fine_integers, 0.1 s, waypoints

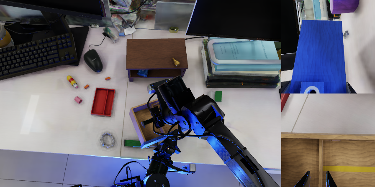R 330 -52 136, 23 30 -93, 46 -87 -17, 21. L 272 -98 97, 92 -38 -13, -8 15 -99, 64. Camera 145 -5 769, 37 3 -93, 7 -100 0
33024,-5166,13638,-27888,-6480,-4315,2089,27245,-9828,9740,-9762,16370,-13370,6386

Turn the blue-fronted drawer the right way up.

33516,-4601,11932,-27781,-6692,-4278,2020,27217,-9831,9703,-9751,16401,-13426,2280
